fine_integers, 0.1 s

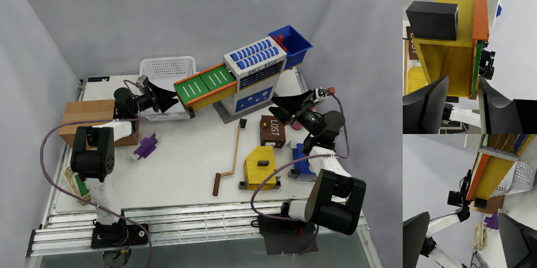R 347 -273 276, 81 59 9, 23 -17 -96, 83. L 456 82 214, 41 -91 3, 2 4 100, 37. Camera -141 10 932, 51 -3 -86, -7 -100 -1
34691,-27309,27572,-14764,5077,-9792,8275,45625,8184,21368,15076,3522,3149,3693

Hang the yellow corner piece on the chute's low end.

33926,-28246,28116,-14843,4687,-9055,8360,40431,9306,22452,15352,1858,3694,3760
